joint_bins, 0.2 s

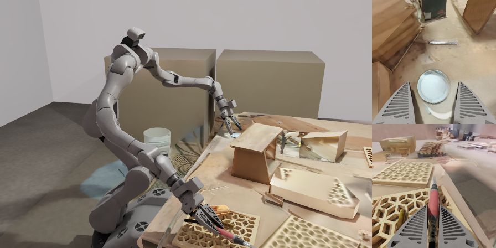R joints -64 -53 10 -72 59 -16 -5, 548 -719 59, 76 -36 -54, -43 -90 0, 26. L joints 44 52 6 -89 -19 47 -43, 576 388 40, 50 -30 -81, -51 -86 0, 111. Base. Camera 615 -1765 867, -17 92 -34, 98 18 0

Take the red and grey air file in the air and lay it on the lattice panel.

135 131 121 138 124 133 132 21 126 125 132 134 130 123 129 236 128 128 128
